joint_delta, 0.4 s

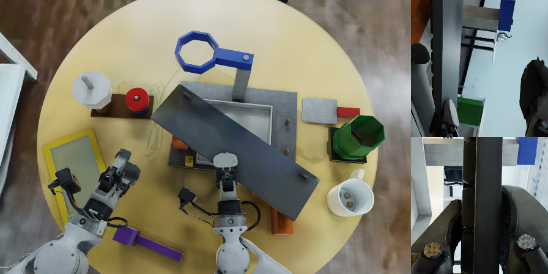R joints -69 -73 21 -80 -164 20 51, 441 9 110, 97 23 3, -3 2 100, 22. L joints 115 -43 -71 -124 -33 -9 21, 375 226 190, 95 -24 -19, 20 0 98, 54. Camera 221 22 918, 31 5 -95, 16 -99 0

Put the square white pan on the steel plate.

R538502443528531528533478 L500500500500500500500501
